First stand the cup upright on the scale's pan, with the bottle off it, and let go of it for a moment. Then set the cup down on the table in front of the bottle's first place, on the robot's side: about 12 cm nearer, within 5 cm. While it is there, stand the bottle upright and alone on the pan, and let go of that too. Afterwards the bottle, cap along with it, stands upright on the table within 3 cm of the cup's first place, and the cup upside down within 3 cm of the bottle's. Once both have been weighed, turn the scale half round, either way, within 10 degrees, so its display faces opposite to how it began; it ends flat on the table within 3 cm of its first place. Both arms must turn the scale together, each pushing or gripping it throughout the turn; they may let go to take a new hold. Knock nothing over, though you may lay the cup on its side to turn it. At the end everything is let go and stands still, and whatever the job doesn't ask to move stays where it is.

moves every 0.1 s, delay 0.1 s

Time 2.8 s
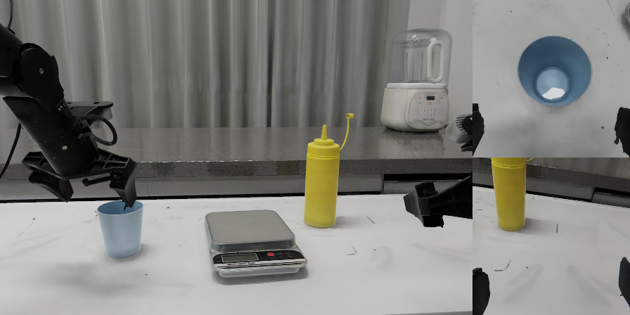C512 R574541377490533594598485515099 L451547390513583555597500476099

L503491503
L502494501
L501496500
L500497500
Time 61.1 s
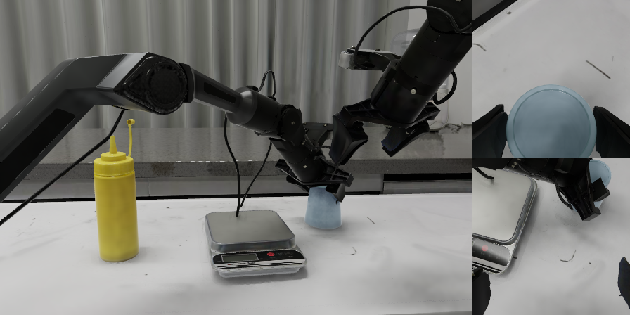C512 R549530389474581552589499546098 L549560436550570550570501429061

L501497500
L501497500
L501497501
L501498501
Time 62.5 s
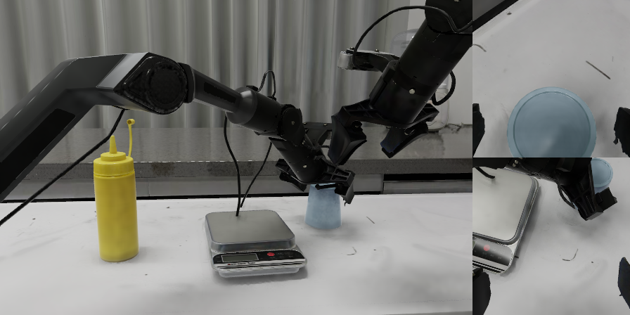C512 R549530389474582551589500546098 L549559436551570551570501429098

hold
R498503502497499499492 L497489497
R495506505494497497492 L494478495
R491512508490495494480 L485469493498499502500
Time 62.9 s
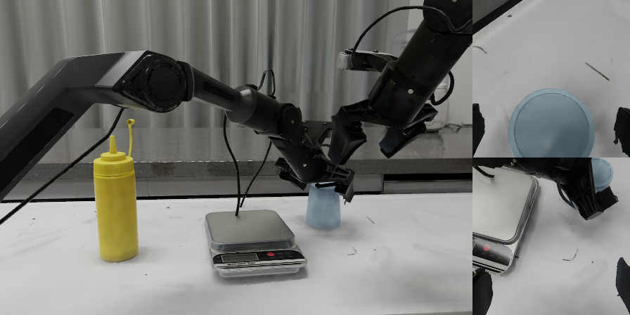C512 R548531389474583550589500546093 L549558436551569551570501429098

R488516510487492492484 L476467492497499504500
R491513507489494494492 L477479494496499505500
R491514505489493494482 L469497498494497507484
R490515504489493495482 L462512500491495509484
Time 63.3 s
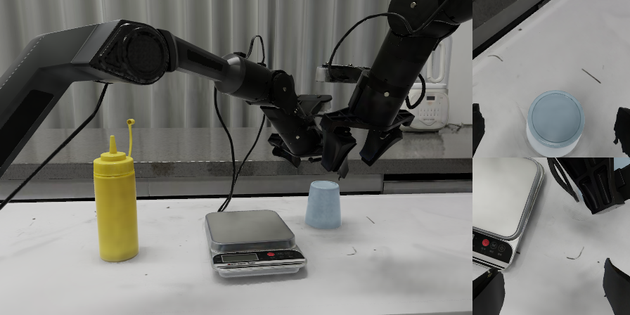C512 R545535393478590538586500550071 L544546434550570551571501429094

R490516504488492494491 L458519500489495510492
R490517503488492495482 L455521498488494510485
R490517501487492495483 L454521496487495509485
R490518500487491495492 L453522494486495509493
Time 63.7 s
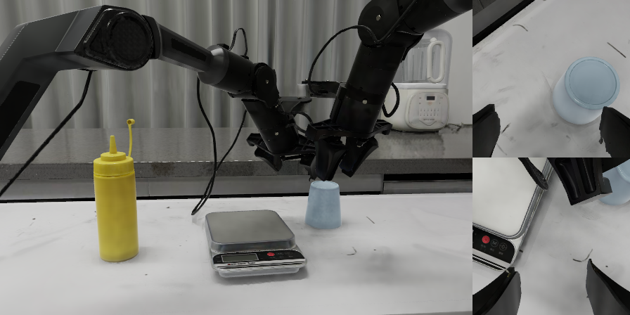C512 R541541396481595525583502556046 L531548433541578547575501433071

R494512497490493496500 L466519494489496507500
R494512496490493497483 L466520491489496508486
R494514495489493497483 L463521488487496508486
R492517495487492497491 L456523485485495510493
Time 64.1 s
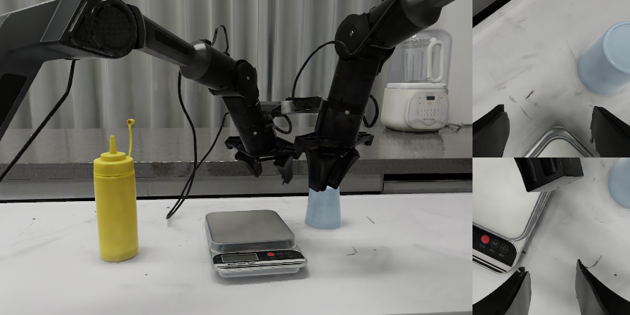C512 R537546399484598514579504561030 L520550432534584542578500437058

R495512493489494497500 L464521488487496508500
R496513491491494498484 L464521485487496508485
R497516490491494498484 L462521481485496508485
R497520490491494498492 L456523477483495509493
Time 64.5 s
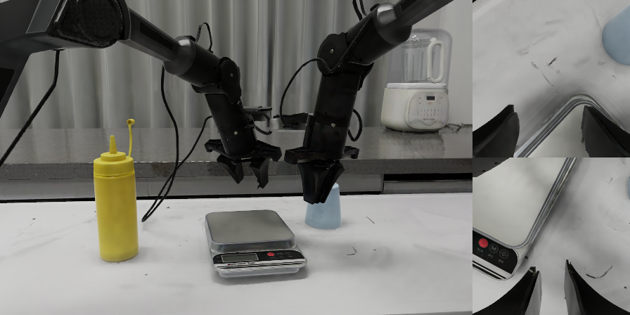C512 R534553400486599504576508565013 L509552430527589535580499441043

R498512491493495499500 L465521481485496507500
R499509491495497500491 L465521477484496507485
R500506491497498500491 L464521474483497507485
R501507491498498500500 L462522471482497508493
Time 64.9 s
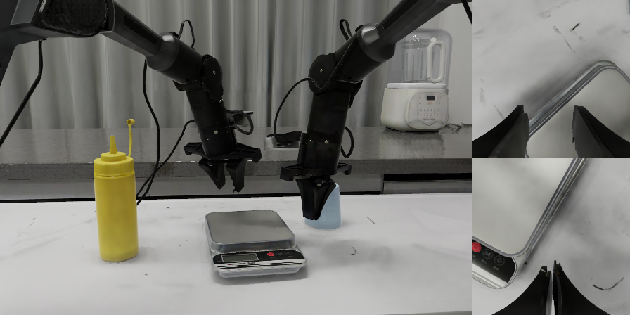C512 R533560400488599498574510566000 L499554426522593528583497445029

R503506489497498500500 L466521473483497507500
R503503487497498500500 L472521474484497506484
R503499486497498500500 L476521475485497506484
R504496487497498499500 L479521476485498506492
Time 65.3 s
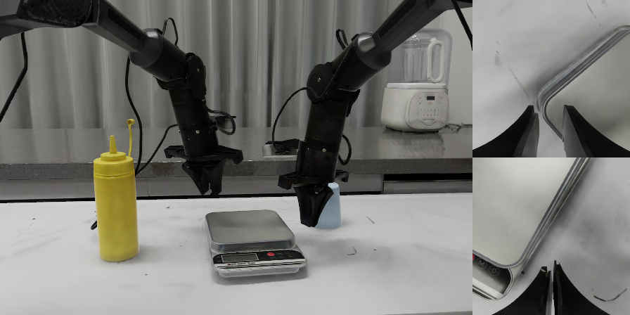C512 R533563401488599498574510567000 L490555421518596521585495448013

R504495487497498499500 L481520477486498505500
R504495487497498499500 L483519478486499505500
R504495487497498499500 L485519478486499505500
R504495489497498500500 L485519478486499505500
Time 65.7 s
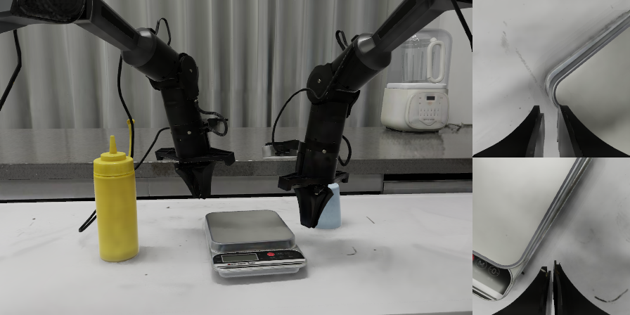C512 R533563400488599498574510567000 L487556419516597517586494450009

R503495491 L487519479487499504500
R501497494 L488521480487499504491
R500498497 L489522481487499505491
L490521481487499505500
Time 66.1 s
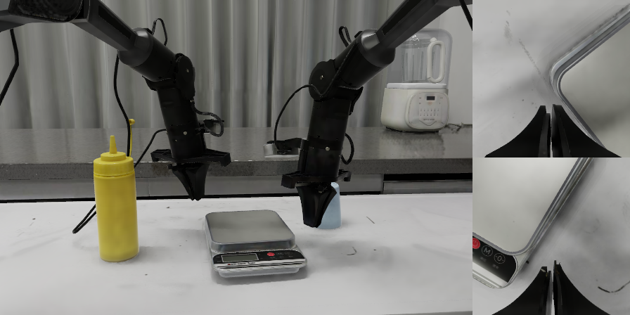C512 R533562398488599496572512568000 L485556418516598515587494451000

L491520481488500504500
L492520482488500504500
L492520483488500504500
L492519483489499504500
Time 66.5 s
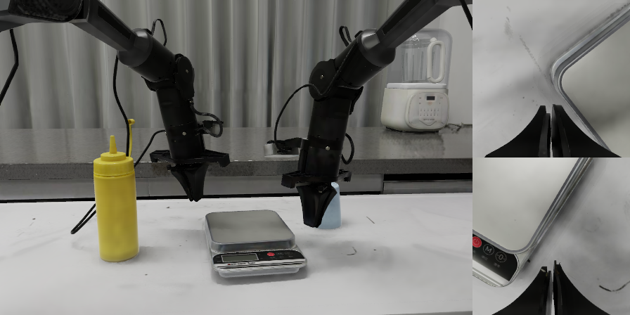C512 R533562398488599496572512568000 L484556417515598514587494451000

L493519483489499504500
L494517485490500504500
L495513489492500503500
L497508493495500502500
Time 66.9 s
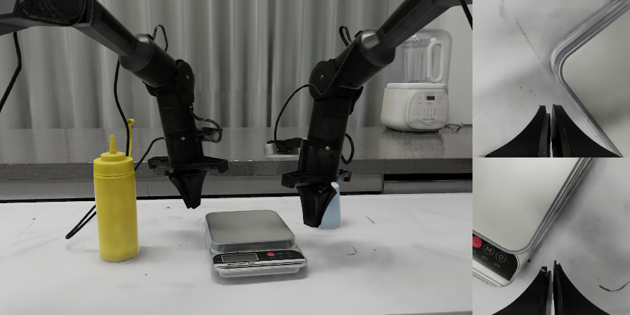C512 R533562398488599496572512568000 L483560414513599507587492451000

L499503497
hold
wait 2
R500507501 L500506500498500501500
R500514501500499500500 L500513500496499502500
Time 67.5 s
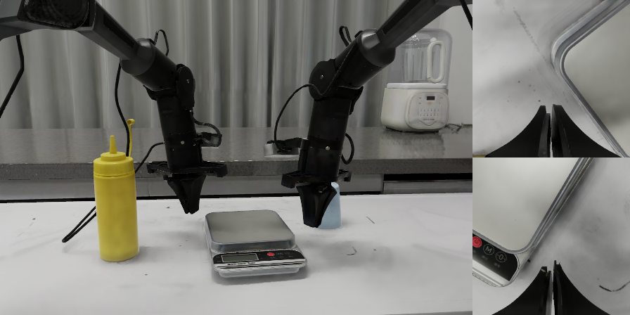C512 R533562398488599496572512568000 L483561413512599504587492452000

R500524501500498500500 L501522500494499503500
R499532502500497500500 L502527501492498504500
R496528502 L506521501493498503500
R492520501500498500500 L509514501495499503500
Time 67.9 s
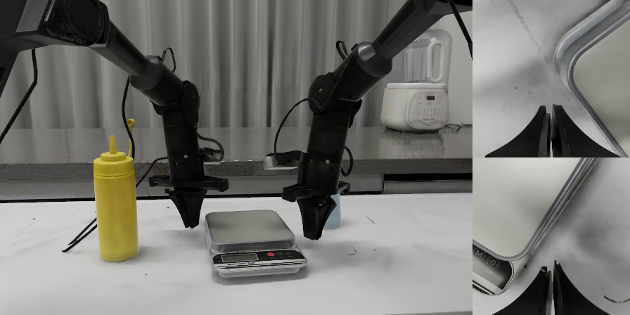C512 R533568397488599494570513570000 L483569413508600497588491453000

R490511501 L512504500
R488506500 L514498499
R489503500501503500500 L513495500501503500500
R489501499501507500500 L514496502502506499500
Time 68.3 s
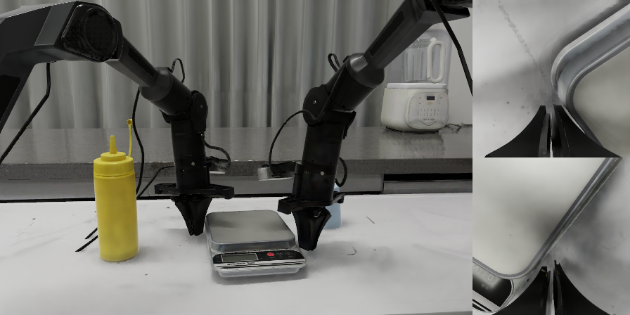C512 R532571397488599494569513571000 L484572414507600493589491455000

R487501496501511500500 L516496505503510498500
R486501493500513501500 L517497507504514497500
R486500492501515501500 L518497507505516497500
R485499493502516501500 L519498507505516497500
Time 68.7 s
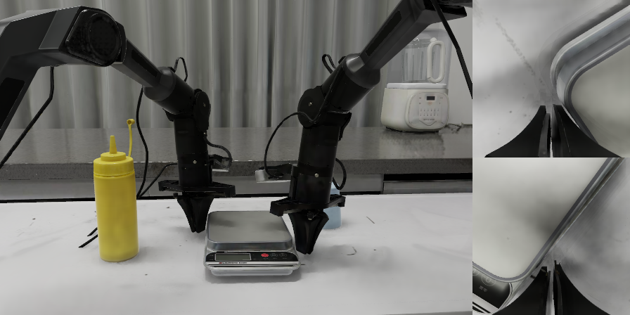C512 R530572394490599493577512562000 L485571416506600494585492448000

R485498494502516502500 L520498507505516497500
R485499495503516502500 L521498507505517496500
R485498497503516502500 L522498506505517496500
R484498498503516502500 L522497505505517496500
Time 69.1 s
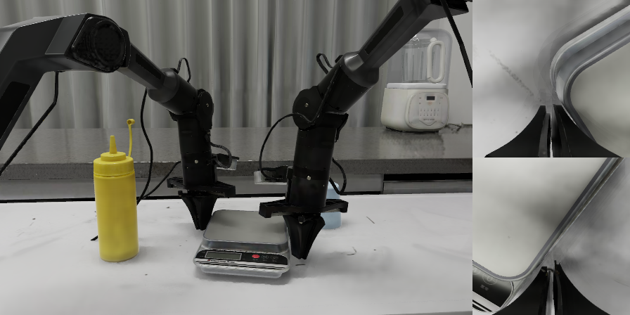C512 R527572390489599494587512548000 L487572419507600497576493435000

R483498499503516502500 L524497505505517496500
R483498500504516502500 L525496504505517496500
R483498501504516503500 L526496503505516496500
R483498502505516503500 L526496502505516496500
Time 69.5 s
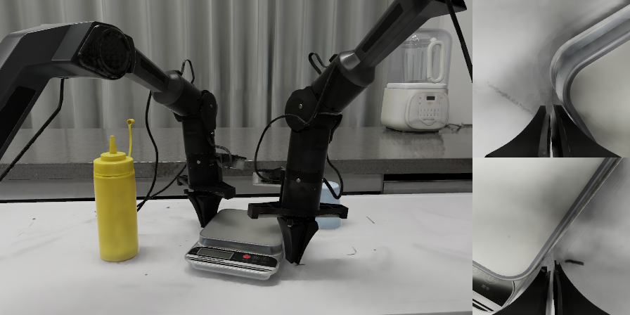C512 R524572387489599494594512533000 L489572422508600499566494425000

R482498503505515503500 L526496502505516496500
R481498504505515503500 L527496501505517496500
R481497505505515504500 L528496500505517496500
R481497506505516504500 L529496499505517495500
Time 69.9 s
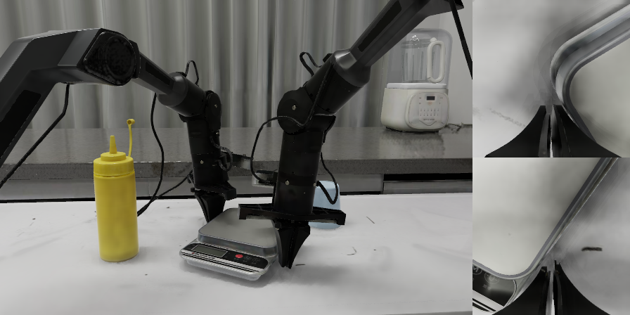C512 R521572383489599496598511515000 L492572425510599502552497415000

R480498506505516504500 L529495498505517495500
R480498507506516504500 L530495498505517495500
R479498508506515504500 L530495497505517496500
R479498509506515505500 L531496496505517496500
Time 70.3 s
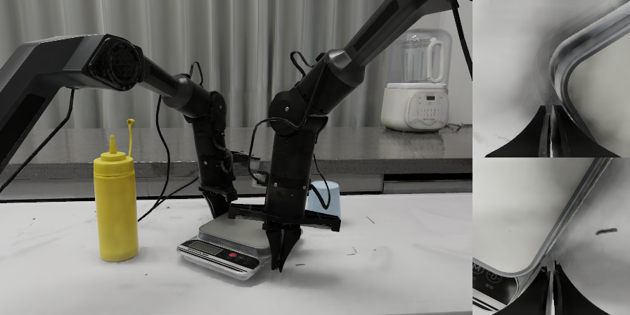C512 R517572381489599498599511497000 L496572427512599505538500408000

R479498510505516505500 L531496495504518496500
R478498511505516505500 L531496494504518495500
R477498512506516505500 L531496492504518495500
R477497513506515505500 L531495491504517496500
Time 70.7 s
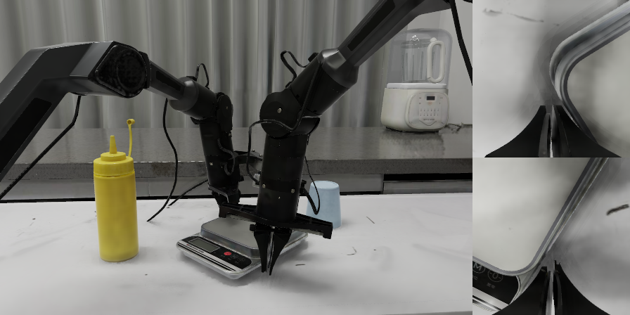C512 R514572379488599501597512479000 L500573429515599507522504403000

R477497514506516506500 L531495490505517496500
R476497515506516506500 L532495489504518496500
R476496516506515506500 L531496488504518496500
R477496517507514506500 L531496487504517496500
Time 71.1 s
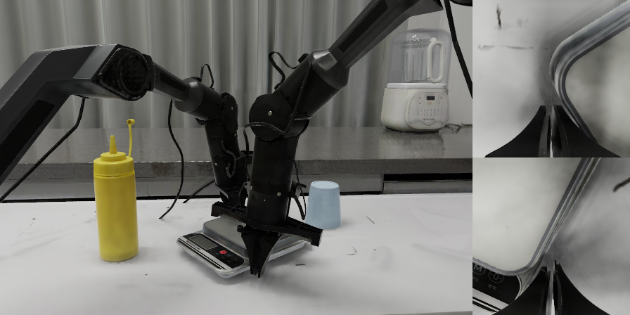C512 R510572378488599503591512461000 L504572430518598510507509401000

R480496517507510506500 L527496486502514496500
R483496517507507506500 L524497486501511497500
R487496515507503505500 L519496489500507497500
R490496513507501504500 L516495492499505497500
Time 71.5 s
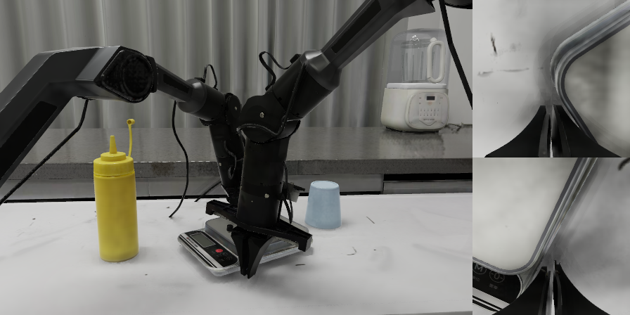C512 R507572378487599505585513450000 L507572431521597511496513401000

R492495509506500504500 L512491495499504497500
R494493506506499504500 L509487499500503497500
R496483503506499505500 L506477501503502495500
R498474502507499505500 L505466504507502493500
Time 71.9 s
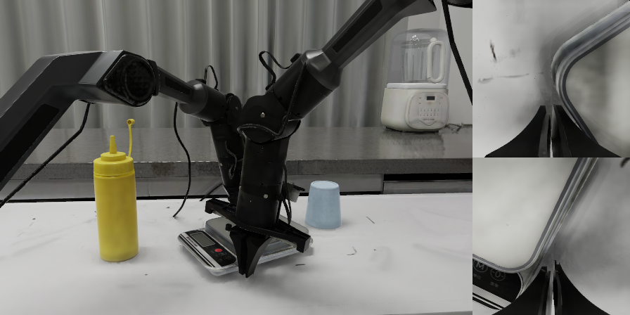C512 R507571378486599507585516449000 L508572431521597510493512401000

R499471501506499504500 L504460505509501491500
R501474500505499502500 L505456507510501491500
R502484501504499501500 L505465508509500492500
R500491504503499500500 L505474507507499494500
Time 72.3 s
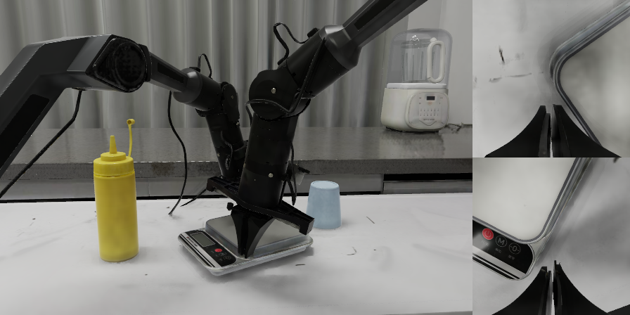C512 R506563377481598510584521450000 L508566431526596513491516402000

R499496505503499500500 L505481506505499495500
R499498506503499500500 L505483506504499496500
R497498507504499501500 L505482506504499496500
R497498507504499501500 L505482506505499496500
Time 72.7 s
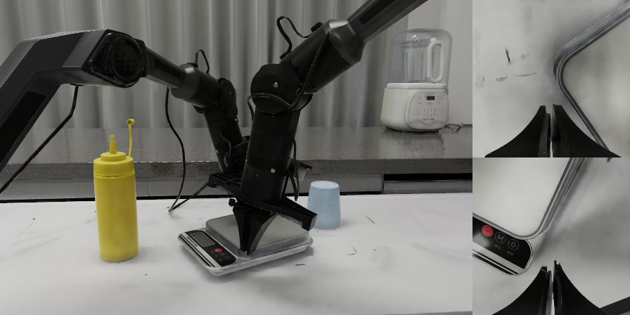C512 R507562377482598510584521450000 L508565431527595514491517402000

R497498506503499501500 L505484506504499496500
R497498505 L504488504503499497500
R497498503 L502495502
R498499502 L501498502
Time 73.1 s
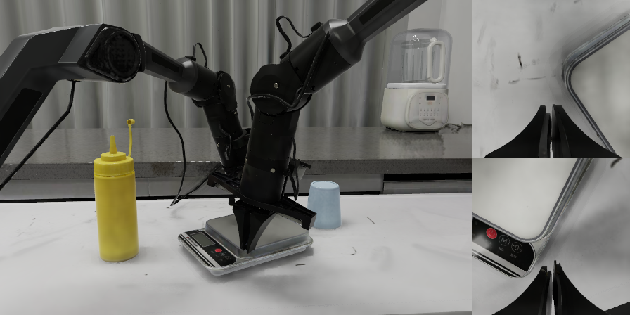C512 R507562378481598512584522451000 L509561432529594517492520402000

L501498501
hold
hold
hold
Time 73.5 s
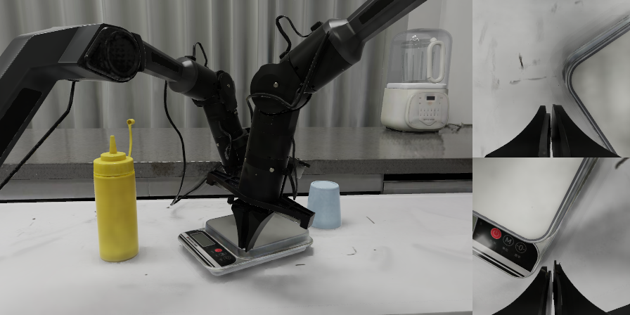C512 R506562378481597512584523451000 L509561432530594518492521402000

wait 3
R510499504500498499500 L489500496499496500500
R519498507500496498500 L478499492498492501500
R529497511499494497500 L466500487496486502500
R537499512498493496500 L460503483495483502500
R534500509497494495500 L463505485496485503500
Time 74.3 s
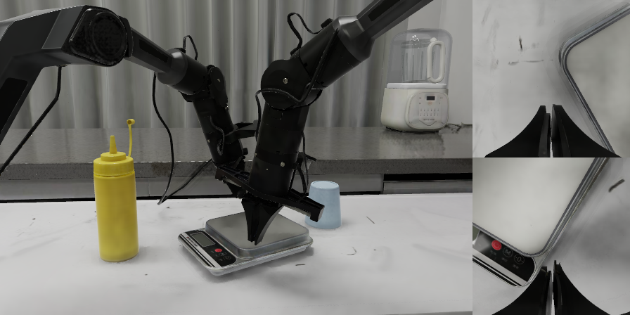C512 R511560382481597513586523455000 L503558429528594519503519402000

R532500512497494496500 L465506480495484503500
R532500516498493496500 L466507474495483503500
R527500514498494497500 L471508475495485503500
R524500519498493498500 L474509472494485504500
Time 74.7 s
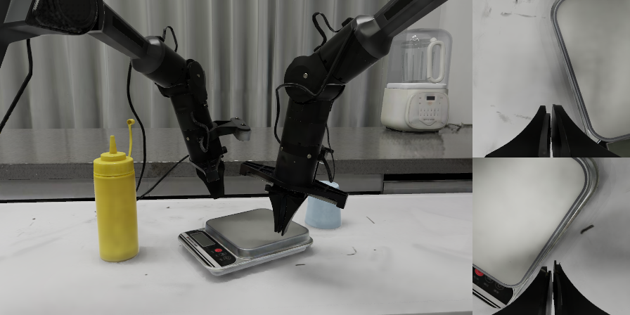C512 R521560388484598512590519462000 L493557422524595520521515404000

R522499524499493499500 L476511467493483505500
R516499520499494499500 L480512472494486505500
R513502523499494499500 L485513467493486505500
R511503527499493499500 L489513461492484506500
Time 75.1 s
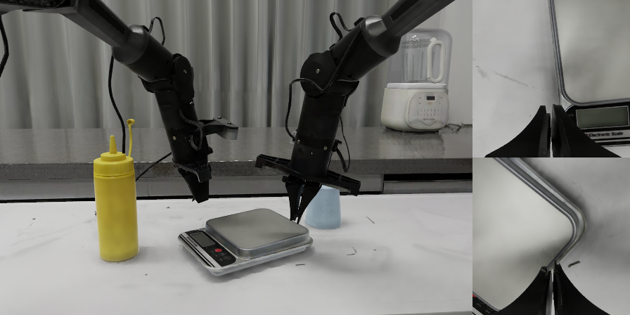C512 R527558397484598512593519469000 L487556413519596520539511409000

R508503522499495500500 L491514467492488506500
R504502525500494500500 L495515465492487507500
R500502529501494501500 L497516460491485508500
R499502524500495501500 L496517464492487508500
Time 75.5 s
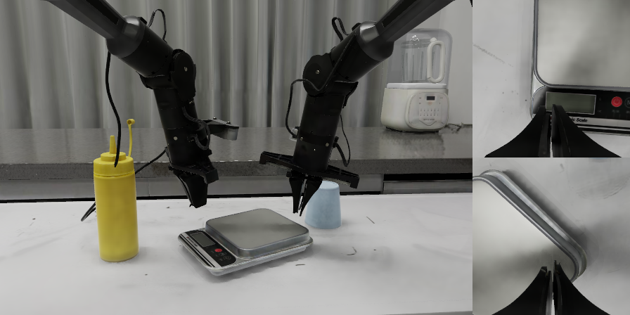C512 R529558406484598514595519476000 L487555404515597519554508416000

R495502526501494501500 L501517463492486508500
R491501530502493501500 L505518461492484508500
R492500525501495501500 L503518466493487508500
R487500525501495501500 L507518468494486509500
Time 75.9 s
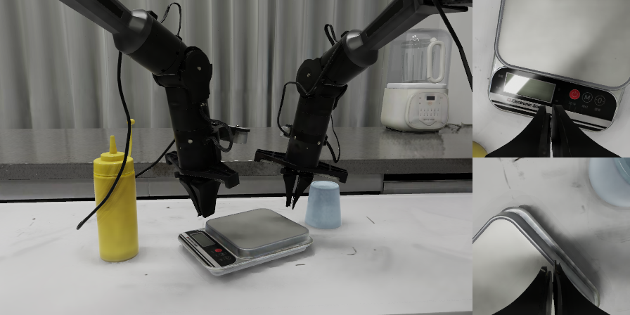C512 R527559417483597516597520485000 L492555393511598516569504428000

R481500527501494501500 L512518468495485509500
R481499523501495501500 L510518473495486509500
R475499521501494501500 L516518477496486508500
R469498519500493501500 L521520481497485508500
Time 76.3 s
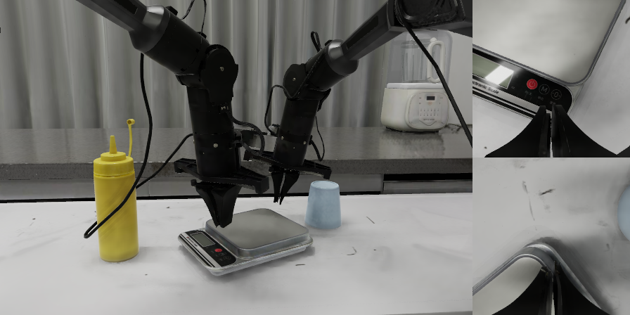C512 R521561426482597517598520490000 L499555385508599514580502441000

R470497516500493501500 L518520484498486508500
R470499513499493500500 L518523487498487509500
R472500511499494500500 L516525490498488509500
R476499509499495500500 L512524493499490509500
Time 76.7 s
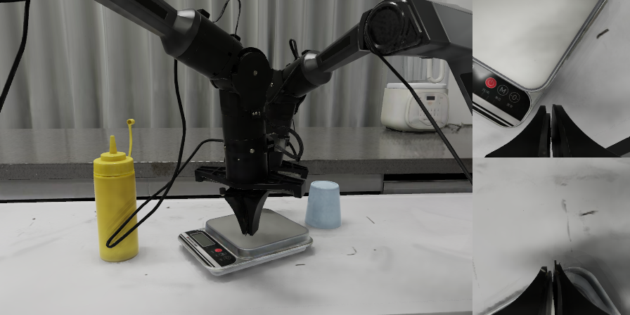C512 R512563432481597515598519497000 L509557380506599514590501456000

R485503504498497499500 L502528495499494511500
R492505501496498498500 L494531498498498512500
R496506499496499498500 L490532499498500512500
R497503499496499498500 L489530499498502512500
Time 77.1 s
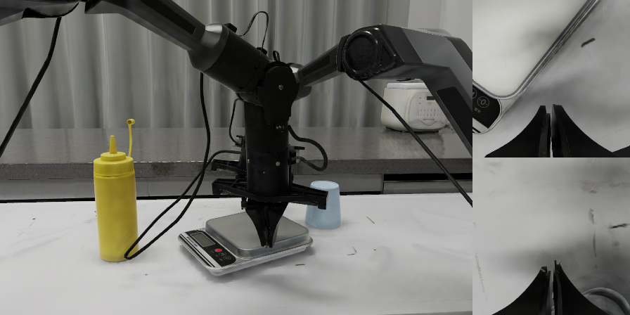C512 R507568434483598511599517500000 L515561379504599514593502464000

R498497499 L489524499499502511500
R498495498 L488522499499502510500
R499495498499500500500 L488522499499503510500
R499496498498500500500 L488523500499503510500
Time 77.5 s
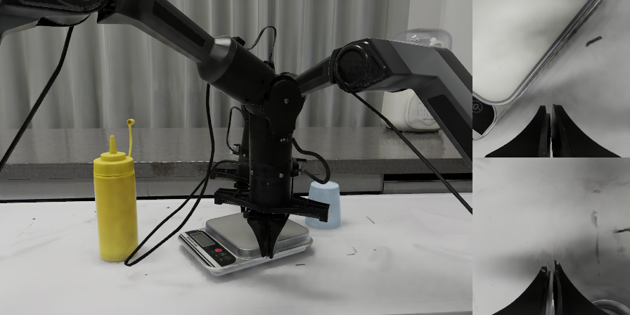C512 R506571434486599508599514500000 L515565379501599512593503465000

R499498498497500500500 L487524500498503511500
R499496497 L487522500499503510500
R499493497 L487519499499503510500
R499489498 L487517499499503509500
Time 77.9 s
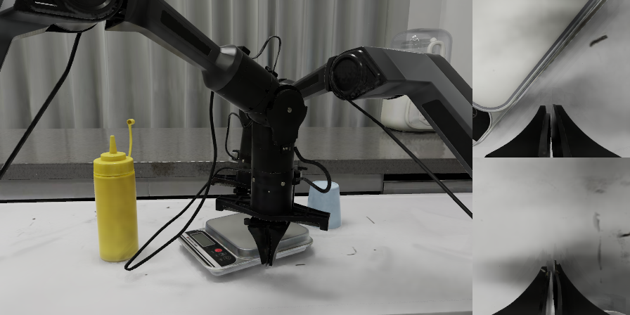C512 R506574434487599506599513500000 L515568379499599511593505465000

R499489498 L487515499499503509500
R499489497 L487515500500503509500
R499489497 L487514499500503509500
R499490497 L487515499500503509500
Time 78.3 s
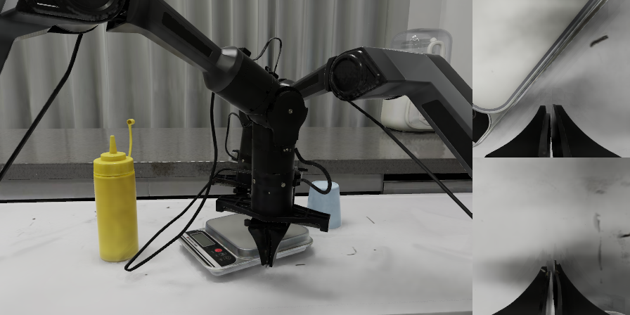C512 R506574434487599505599513500000 L515568379498599511593505464000

R499491498 L489512499499502507500
R498493499 L491507498499501505500
R499496499 L494503498499501503500
L495501499
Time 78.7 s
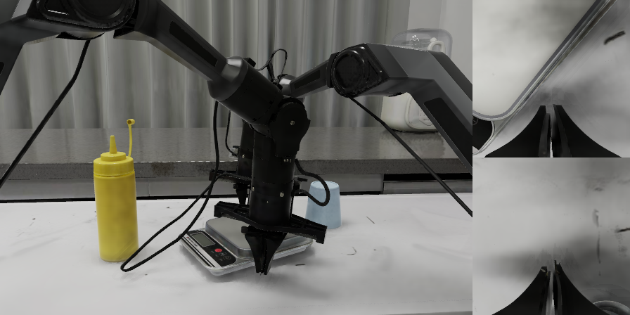C512 R506572434487599506599513500000 L513571379494599511592510463000

L497502499
L497501499
L498501499
hold
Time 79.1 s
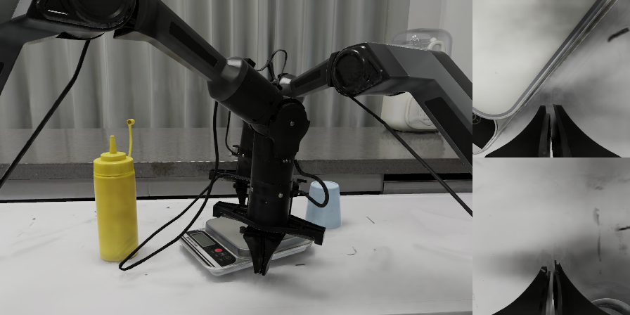C512 R506571433486599505599514500000 L512572379493599510592511462000

hold
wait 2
R501500498 L499499503
R503500495 L497499506
R504502493 L496499509
